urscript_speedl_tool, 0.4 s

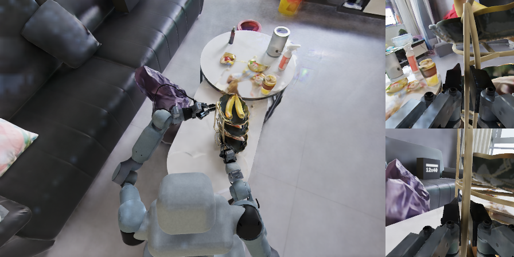R 136 1042 528, -25 -11 96, 96 -15 23, 9. L 112 916 638, 96 1 26, 26 24 -94, 9. Camera 1213, -2 87 48, 100 2 0

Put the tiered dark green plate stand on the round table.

speedl(in_tool([-0.018, 0.073, 0.057, -0.07, -0.02, -0.08]), a=5) # right
rq_move(255) # right
speedl(in_tool([-0.010, -0.035, -0.022, 0.39, -0.10, 0.01]), a=5) # left
rq_move(255) # left
